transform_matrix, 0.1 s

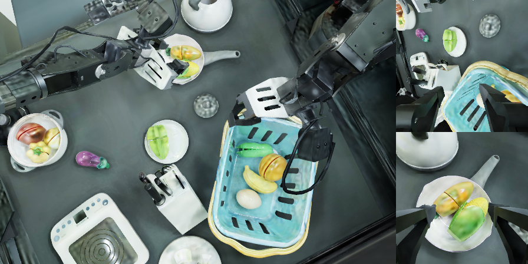R -113 96 75, -9 71 -70, 95 27 15, 61. L 96 145 190, 1 -57 -82, 9 82 -56, 50. Camera 164 11 753, -14 8 -99, 43 90 1
right matrix: -0.298 0.950 -0.093 -0.113 0.652 0.274 0.707 0.096 0.697 0.151 -0.701 0.075; gripper: 0.061
left matrix: -0.996 0.090 0.014 0.096 0.066 0.822 -0.565 0.145 -0.062 -0.562 -0.825 0.190; gripper: 0.050

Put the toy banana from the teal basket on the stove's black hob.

right matrix: -0.298 0.950 -0.093 -0.113 0.651 0.274 0.708 0.096 0.698 0.151 -0.700 0.075
left matrix: -0.983 -0.170 0.063 0.137 -0.181 0.914 -0.362 0.140 0.004 -0.368 -0.930 0.191; gripper: 0.041
